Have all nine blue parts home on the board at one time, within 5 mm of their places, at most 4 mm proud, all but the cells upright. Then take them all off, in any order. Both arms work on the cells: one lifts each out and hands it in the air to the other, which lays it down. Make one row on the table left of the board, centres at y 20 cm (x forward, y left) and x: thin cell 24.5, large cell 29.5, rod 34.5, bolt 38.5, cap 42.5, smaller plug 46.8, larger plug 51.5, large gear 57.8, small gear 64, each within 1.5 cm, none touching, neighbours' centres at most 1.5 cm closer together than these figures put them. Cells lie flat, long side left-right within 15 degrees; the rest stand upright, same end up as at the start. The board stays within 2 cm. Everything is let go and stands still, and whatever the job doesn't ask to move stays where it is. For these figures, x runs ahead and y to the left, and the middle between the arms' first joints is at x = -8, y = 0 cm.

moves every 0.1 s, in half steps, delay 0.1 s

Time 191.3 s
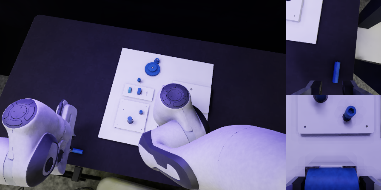C570 R518695295500600500520500598064e542557225 L443679275508599489495489401026e420536216

R503492499 L553452504466464475534
R504494499500502500496 L551452505466464475522
R503494497 L548454507464464474500
R503494497 L546456508463462476500
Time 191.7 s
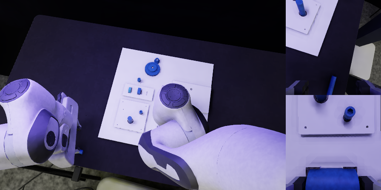C570 R518695296500600500521500598062e542557225 L450674277523595477511474404061e419536216

R503494499 L543460509461462477500
R503494499 L541462511460462479500
R503494499 L542466513460462479500
R503494499500500500496 L542466513460460479500
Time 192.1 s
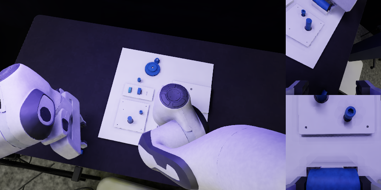C570 R518695295500600500521500598060e542557225 L456668280540586468524457413061e419536218

R503496499 L542464513460460481500
R503496499500500500493 L542462513458462481500
R501498498500500500493 L544460514458462479500
R501498498500500500494 L544460514458462479500
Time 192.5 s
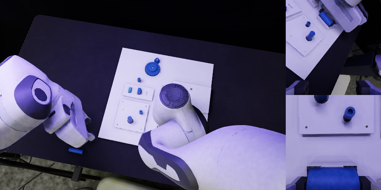C570 R518695295500600500521500598059e542557225 L462664283555575464534440427061e421538221

R501498498500500500504 L542460513458462479500
L542458513459464477500
L542456513459464477500
R501500498 L542454513459464477500
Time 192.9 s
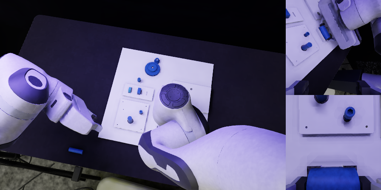C570 R518695295500600500521500598059e542557225 L467660287570562465539426446061e422539225

R501504498 L542454513459464477500
R501504498 L545454512459464477500
R501504498 L545452512459466477500
R501504498 L546456508459466477500
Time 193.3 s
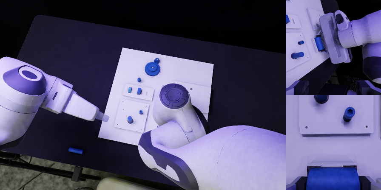C570 R518694295501600500521500598059e542557225 L473655291583548472539414467061e423540227

R501504498 L546458506460468475500
R501504498 L534466498468478482500
R501504498 L532474491477488487500
R501504498 L531478487482494490500
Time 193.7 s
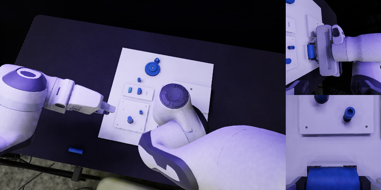C570 R518694295501600500521500598059e542557225 L478652294591537480535407485061e424541228

R501504498 L534476485485496489500
R501504498 L532478485484496491500
R501504498 L528480484486498491500
R501504498 L526482483488500492500
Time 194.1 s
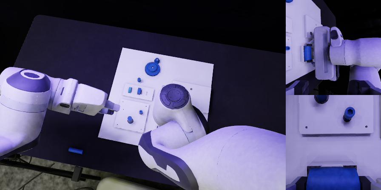C570 R518695295500600500521500598059e542557225 L481652294592535482533406489061e425541228

R501504498 L526484483489502495500
R501504498 L529486482489502495500
R501504498 L526484483491502495500
L524484484491502495500
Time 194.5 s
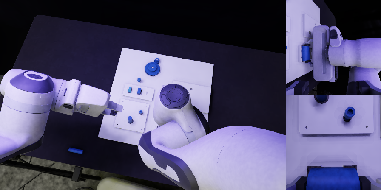C570 R518695295500600500521500598059e542557225 L483652294593533483532406491061e425541229

L519482487491502495500
L516482488491502495500
L514482488491502495500
L514482488491502495500
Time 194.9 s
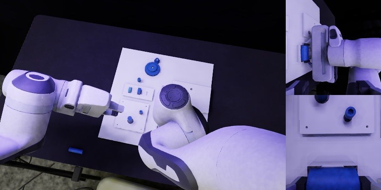C570 R518695295501600500521500598059e542557225 L484652294593533483532406491061e426541229

L514484488493502496500
L511486491
L506490494
L501492496
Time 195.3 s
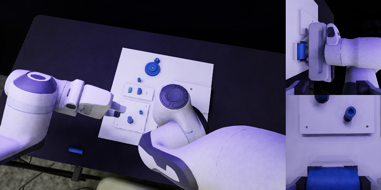C570 R518695295501600500521500598059e542557225 L486651293593531481530405494061e426541229

L497494497
L496494499
L496494499
R501496496 L496494499
R502490494 L497494497
R502480494 L499496497
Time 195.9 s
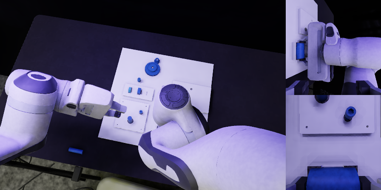C570 R518695295501600500521500598059e542557225 L486651293593530481530405494061e426541228

R502472492 L499496496
R502464492 L499500496
R502454492 L497500495
R502446492 L497502495
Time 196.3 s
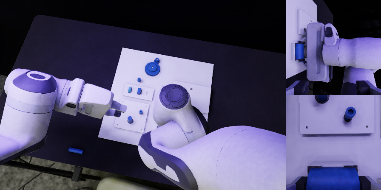C570 R518694295501600500521500598059e541556224 L486650293593530481530405494061e426541228

R502438494 L497502495
R495420494501498504500 L497502497
R488402498501498509500
R474406496506496523500
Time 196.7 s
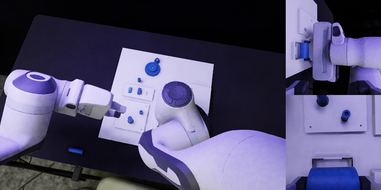C570 R520688295501600500522500597059e542553220 L486650292593530481530405494061e426541228

R464416493508496536500
R462430488511496545500
R460440488514496550500
R461446490515496553500
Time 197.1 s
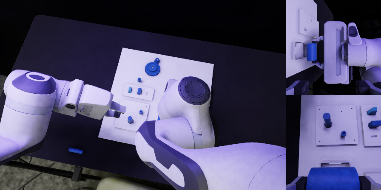C570 R516679295486599502523501597059e545548214 L486650292593530481530405494061e425541228

R458448493515496553500
R454450498517496553500
R448452505518498558500
R445452508517498560500
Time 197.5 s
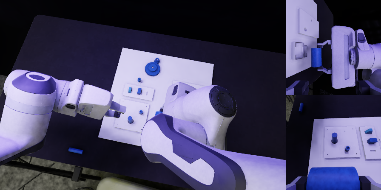C570 R512672291460592507521502598059e557547207 L486650292593530481530405494061e425541228

R445448510518500562500
R446444512520500565500
R445440514521500567500
R445436514521502567500
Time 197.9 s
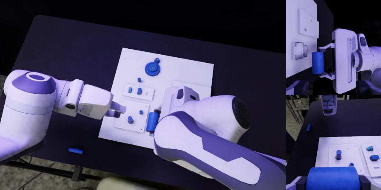C570 R507668289439579510520503598059e573554204 L486650292593530481530405494061e425541228

R447432515521502567500
R450430514521504567500
R452426514521504567500
R460428515519504560500
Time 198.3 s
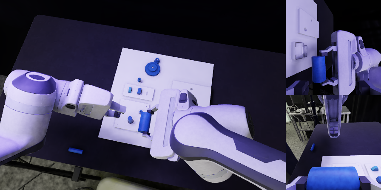C570 R501663288420559514519503598059e591569201 L486650292593530481530405494061e425541228

R466430515519504554500
R476436516516506543500
R485440516515504532500
R493448517512504521500
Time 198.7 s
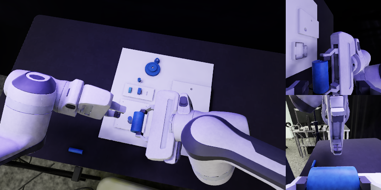C570 R496660288409539516519504598059e601584199 L486650292593530481530405494061e425541228

R498452518512504514500
R501458517510504509500
R503460516510504507500
R503460516510504507500
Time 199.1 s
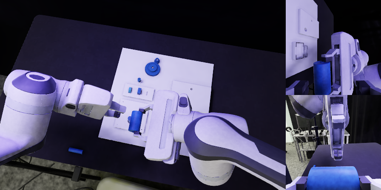C570 R495658288408535517519504598059e603589198 L486650292593530481530405494061e425541228

R505462516510504507500
R504466514508504507500
R503478509505502506500
R501492504
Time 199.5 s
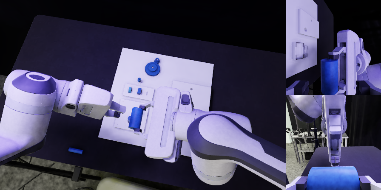C570 R495654290407532519520500598059e604589197 L486650292593530481530405494061e425541228

hold
hold
R498504499
R500504500
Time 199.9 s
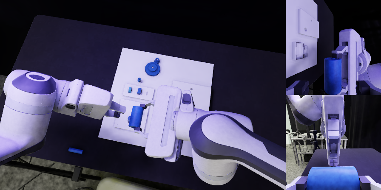C570 R495653290407530520521500598059e604590196 L486650292593530481530405494061e425541228

R500504500
R500504500
R500504500
R500504500
R500504500
R500504500
R500504500
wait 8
L511502497
L523506494
L534510492
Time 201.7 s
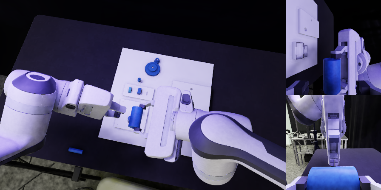C570 R495653290407530520521500598059e604590196 L486650292593531480530405494061e426541228

L540512494
L541512496
L537512501
L532512504
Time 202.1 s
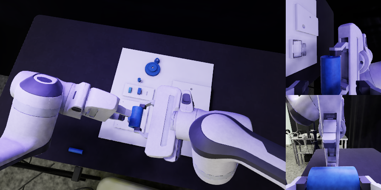C570 R495653290407530520521500598059e604590197 L489651290593531479531405493061e426541228

L530514505
L532516506
L532518506
L534518504
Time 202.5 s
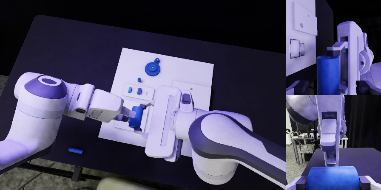C570 R495653290407531519520500598059e604590197 L492651289593531479531405493061e427541227

L529518507
L522518509
L518516510
L517516512
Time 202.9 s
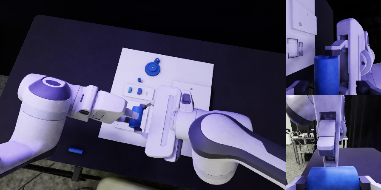C570 R495653290407531519520500598059e604589197 L494651288593531479531405493061e428541227

L517516512
L517516512
L515516511
L510512509
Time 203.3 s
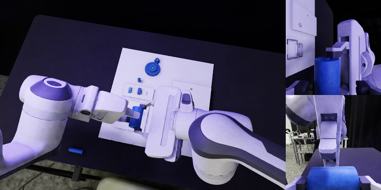C570 R495653290407531519520500598059e604589197 L495652289593531480530405494061e428542228

L506506508
L500500506
L497496503502498501460
L496494501500498500460
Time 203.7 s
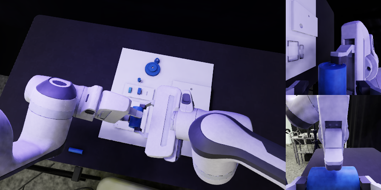C570 R495653290407531519520500598059e604589197 L497654290593531480530405494061e430543230

L497494497500500500465
L497494495500500500478
L497494495500500500478
L497494495500500500478
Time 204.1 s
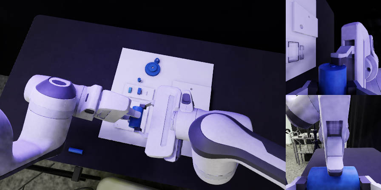C570 R495653290407531519520500598059e604589197 L496654290593531481530405494033e430543230

L497494495
L497494495
L497494495
L497494495
L497494495
L497494495
L497494495
L499494496
L499494497
L501494498
L501494498
R504502501500502500520 L501494498
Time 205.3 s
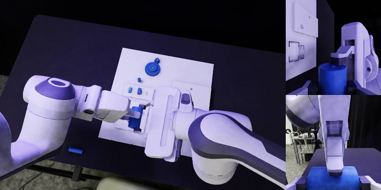C570 R495653290407531519520500598059e604589197 L496654290593531481531405494033e430543229

R504502501500502500520 L501496498
R504502501500502500515 L501496498
hold
L498510499
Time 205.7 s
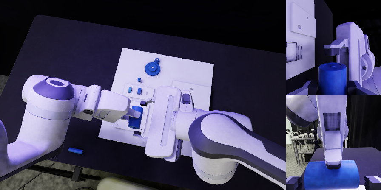C570 R495654290407531519520501598078e604590197 L496652290593531482530405493033e429542228

L499512502
L499512502
R498496499 L501510504
R498496499 L501510504
R498496499 L501510504
R514492496 L501510504
R527486494 L501508504
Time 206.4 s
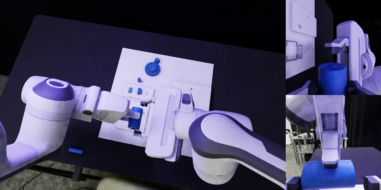C570 R496654290407531519521501598077e604590196 L496653289593531481530405494033e429542228

R554478488 L487500508
R574472479 L473492513
R592478472 L463490511504504501490
R601486466502496494500 L455490511506506502490
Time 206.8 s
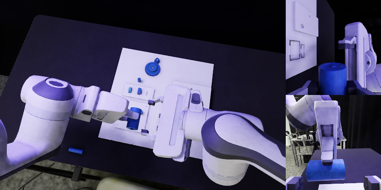C570 R503651290406528521522501597077e606589190 L494654289593532481532405493033e429542228

R595496463500496492500 L455486509506508502490
R591502463499494491500 L461490505511512504490
R587504464499494489500 L466492500517518505490
R586506466499492489500 L470494497521522507490
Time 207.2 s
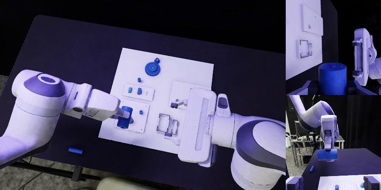C570 R517649288406527523524501597077e608587179 L488655290591536478535407491033e428542229

R565508474499492489500 L480492498518516503490
R568508477499494491500 L475498499523520507490
R574510477499494491500 L468506496530528511490
R565510478499492491500 L458514495535532515490
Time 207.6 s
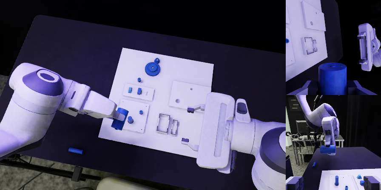C570 R529648284407527523524500597077e608585169 L484657289585543470538410478033e427542229

R558512480499492491500 L455514496537534516490
R536514486499492491500 L455514496537536516490
R518514489499492491500 L458514495537536516490
R507516492499492491500 L460514494539538516490
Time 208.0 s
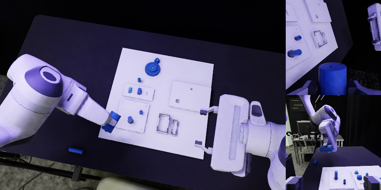C570 R537648282407527523524500597077e608584165 L477661288574557463541419458033e427542229

R503516490499492491500 L461512492539538516490
R504516493497492491500 L461512490539538516490
R504516493497492491500 L462510488539538516490
R504514495498494493500 L461510484538538514490
